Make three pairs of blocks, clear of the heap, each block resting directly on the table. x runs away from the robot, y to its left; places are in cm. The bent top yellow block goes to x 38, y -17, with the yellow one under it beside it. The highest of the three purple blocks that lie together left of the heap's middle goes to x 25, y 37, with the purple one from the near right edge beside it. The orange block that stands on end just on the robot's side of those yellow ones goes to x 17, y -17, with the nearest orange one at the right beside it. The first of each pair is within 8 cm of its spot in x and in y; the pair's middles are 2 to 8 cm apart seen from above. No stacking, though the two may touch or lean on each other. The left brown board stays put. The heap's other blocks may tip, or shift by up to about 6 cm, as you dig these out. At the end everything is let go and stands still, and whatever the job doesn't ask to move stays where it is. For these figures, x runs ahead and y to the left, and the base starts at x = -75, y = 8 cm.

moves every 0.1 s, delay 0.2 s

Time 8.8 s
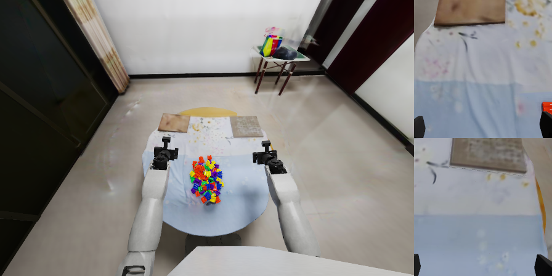C553 R587685360508564576599486501089e581651210 L439680364489561578599517501089e450651213 E500553

B519496500
B519496500
B520496500
B520496500
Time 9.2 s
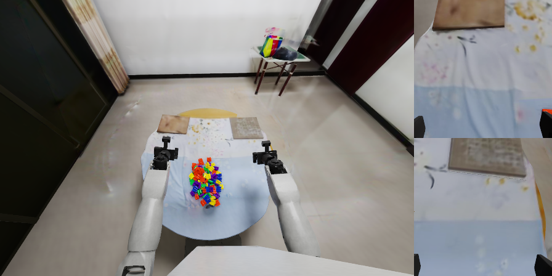C553 R586683360508564576599486500089e579649211 L438678366489561578599517500089e448649215 E500553

B515496500
B510497500
B505498500
hold
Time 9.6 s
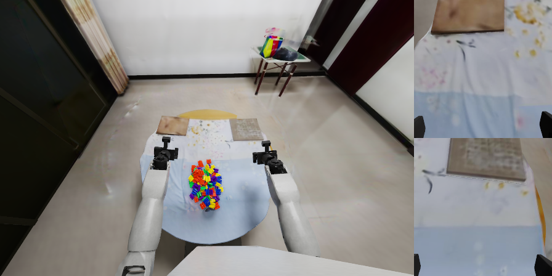C553 R585685359508564576599486501089e578650209 L436679364489561578599517500089e447650213 E500553

hold
hold
R487507497497493497500
R475513494495485495500
R471516493494482493471
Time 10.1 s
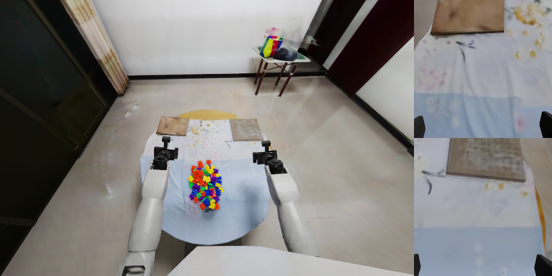C553 R584685358507565576599485503089e580650209 L436679363489561578599517500089e447650212 E500553

R478516493494483492471
R479515495494483492485
R479512497495483492500
R477512497495483492500
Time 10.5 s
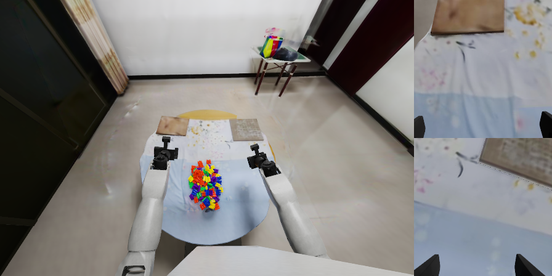C553 R569692354493571570593479531059e590648210 L436679363489561578599517500089e447650212 E500553

R476513496494483493500
R477513497494483493500
R478512498495484492500
R478512499496484492500
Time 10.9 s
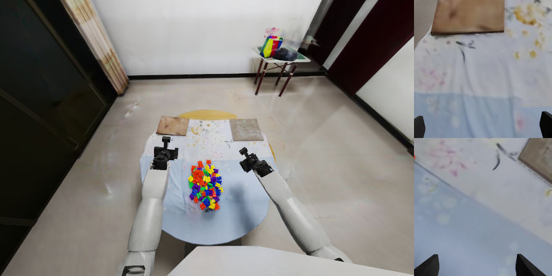C553 R556699351483578560579475556059e600645216 L436679363489561578599517500089e447650212 E500553

R476512499495483493500
R476512499495483493500
R477510501496483493500
R476509501496483493500
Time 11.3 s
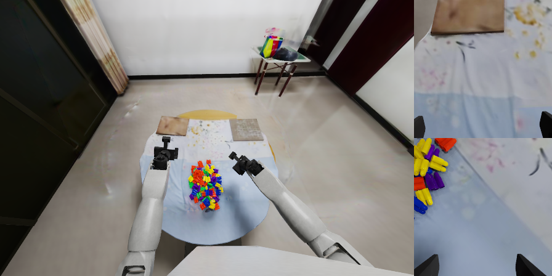C553 R544706347477585548560474575059e605642226 L436679363489561578599517500089e447650212 E500553

R475510501495483493500e496495529
R475510502495483493500e492496529
R471511500496483494500
R468510500496483495500
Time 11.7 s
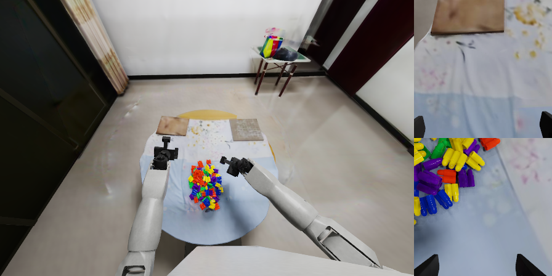C553 R535712345476591534537476590059e605640238 L436679363489561578599517500089e447650212 E500553

R469511500495483494500
R470511501495483494500
R469509502496483494500
R469509502496483494500
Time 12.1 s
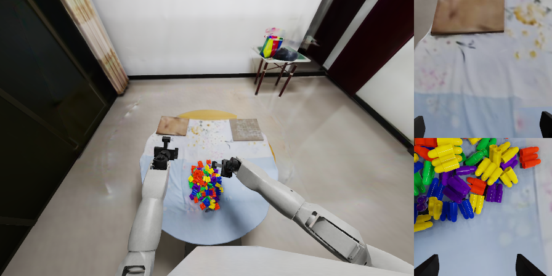C553 R522719341477595520510482598059e600638249 L436679363489561578599517500089e447650212 E500553

R468510500495483494500
R469511500495483494500
R470511501496483495500
R480506503498490497500
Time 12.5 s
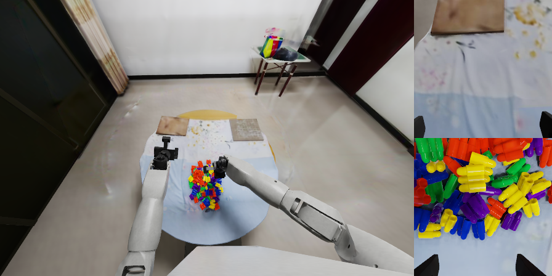C553 R511725339483598507485490598059e591635260 L436679363489561578599517500089e447650212 E500553

R487508504499496499500
R494514502
R496518500
R496510500
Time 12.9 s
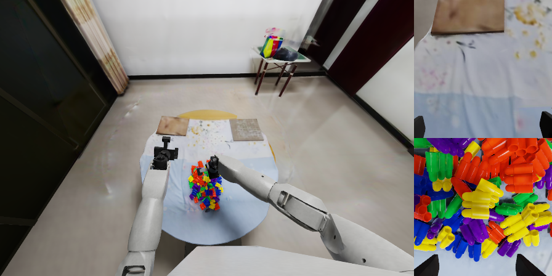C553 R504729339485599503475493597059e582634265 L436679363489561578599517500089e447650212 E500553

R495508500
R496509500
R496509499
R497508499
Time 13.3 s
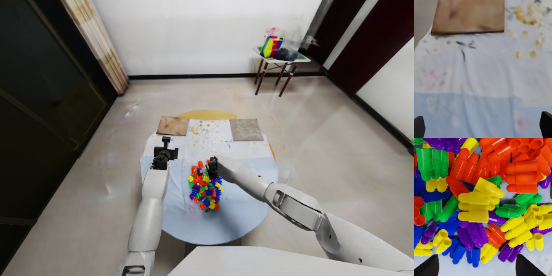C553 R504733340485599503475493597059e579635265 L436679363489561578599517500089e447650212 E500553

R497508499
R497509498
R497508498
R497506498
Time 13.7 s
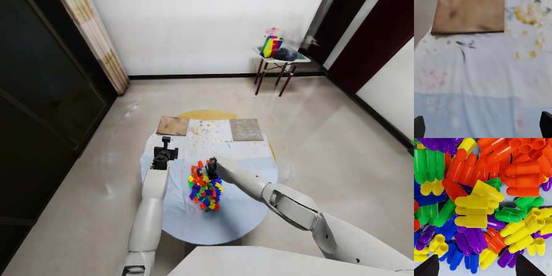C553 R504735340485599503475493597059e576635265 L436679363489561578599517500089e447650212 E500553

R498503498
R498501498
R498501498
R499501498
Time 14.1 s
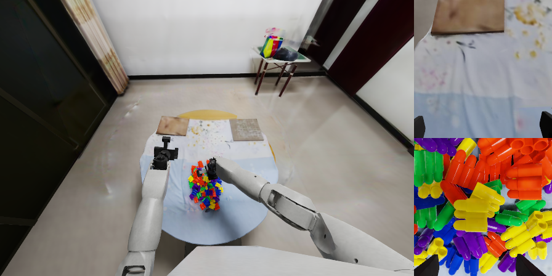C553 R503737340485599503475493597059e575635265 L436679363489561578599517500089e447650212 E500553

R499501498
R499501498
hold
hold
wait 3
